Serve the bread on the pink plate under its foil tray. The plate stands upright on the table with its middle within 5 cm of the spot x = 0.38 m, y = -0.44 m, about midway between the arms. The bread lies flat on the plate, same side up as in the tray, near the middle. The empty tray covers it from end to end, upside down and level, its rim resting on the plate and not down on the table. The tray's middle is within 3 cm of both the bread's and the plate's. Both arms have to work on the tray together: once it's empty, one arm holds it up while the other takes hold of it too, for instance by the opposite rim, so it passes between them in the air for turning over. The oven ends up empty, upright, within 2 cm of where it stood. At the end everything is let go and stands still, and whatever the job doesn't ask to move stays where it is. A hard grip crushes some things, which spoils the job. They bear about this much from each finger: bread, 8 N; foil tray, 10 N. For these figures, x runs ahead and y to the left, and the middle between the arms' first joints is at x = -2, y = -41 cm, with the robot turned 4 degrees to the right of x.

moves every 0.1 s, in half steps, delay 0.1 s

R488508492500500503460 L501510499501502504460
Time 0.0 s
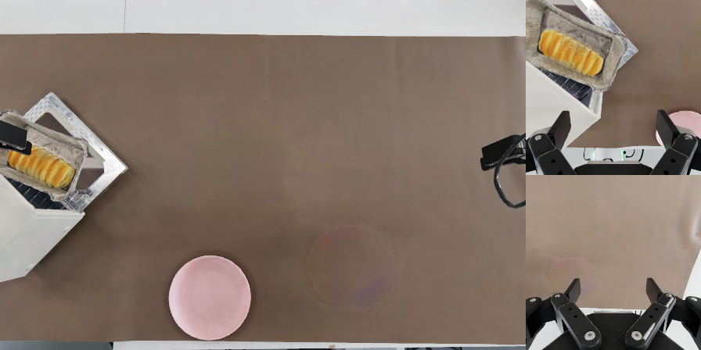C583 R600639267500599487600501503087e602577157 L395637272504599490600497504088e397578159

R475516485501498504460 L506518497502506509460
R453528472500496508460 L507536496505510514460
R433538461501496513460 L509548492507514520460
R424540455503496516473 L508552485507516523468
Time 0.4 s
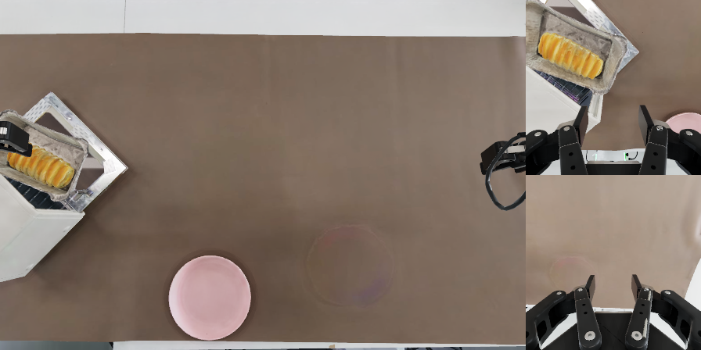C583 R595643265498599485600503506037e601577155 L397642273498600492600502499042e398578159

R421540448506496516481 L507552478509516525476
R420538441506498516500 L506548473510516526487
R420538438506498516500 L504546472510516526500
R440526449505500512500 L501532475509510519500
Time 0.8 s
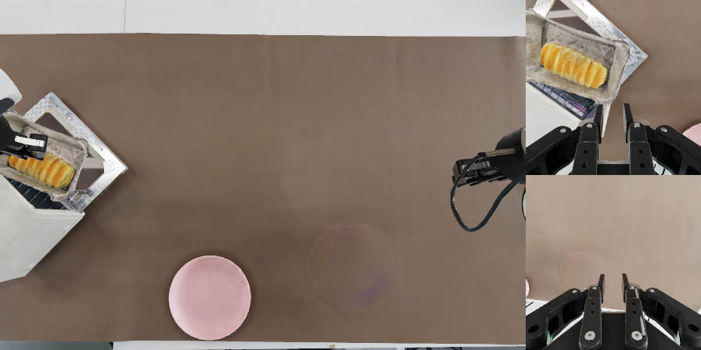C583 R585649260492599485599509509026e601576152 L399649273488599495599512491024e399578157

R442528450506500513500 L501532475510510520500
R436530450505500514500 L500534479512510522500
R426536448505500517500 L501542477511512525500
R441528456504500513500 L504532478509510519500
